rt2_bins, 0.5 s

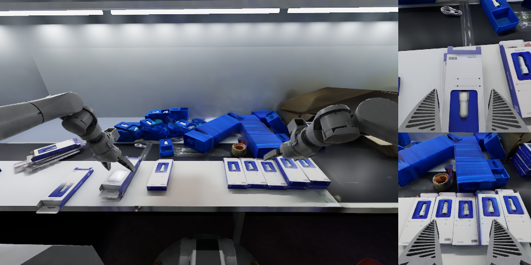R 336 -325 157, 61 -3 -79, -3 -100 0, 119. L 367 415 71, 35 -4 -94, -9 -100 0, 114. Base. Camera -242 26 593, 89 1 -47, 1 -100 -1

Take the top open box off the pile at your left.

0 128 128 128 128 128 128 2 127 128 116 129 128 128 13 128 128 128
